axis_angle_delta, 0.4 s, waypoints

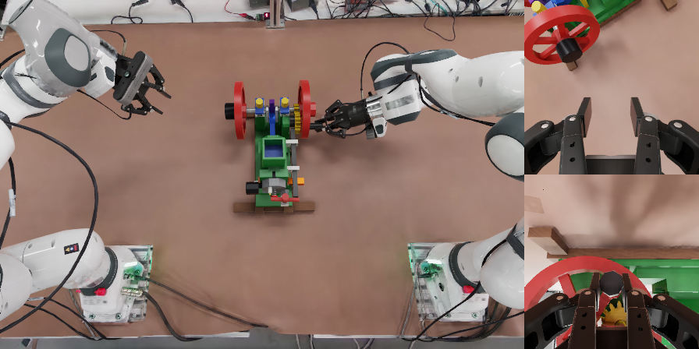R 459 -141 82, 1 82 -57, -100 1 -1, 24. L 423 320 300, -1 -42 -91, -86 47 -21, 43. Camera -47 30 1042, 33 2 -94, -1 -100 -3

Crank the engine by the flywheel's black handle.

right position: -2.8 0.0 6.4; rotation: 0.38 0.36 0.85 0.5; gripper: 0.0
left position: 0.0 0.0 0.0; gripper: 4.3
